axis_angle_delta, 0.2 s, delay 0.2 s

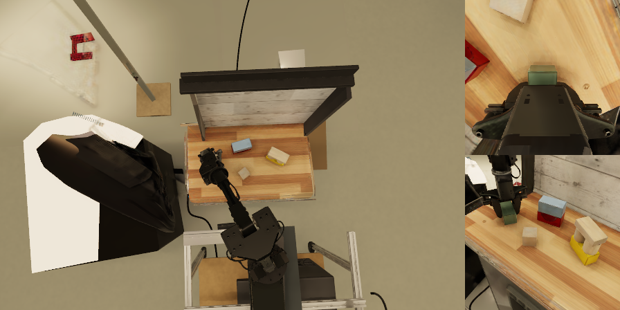R 281 139 24, 0 -1 -100, -84 54 -1, 30. Camera 172 86 910, 16 -1 -99, -5 -100 0

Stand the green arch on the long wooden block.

position: 0.3 0.1 1.4; rotation: 0.55 -0.83 -0.01 0.7; gripper: 2.0
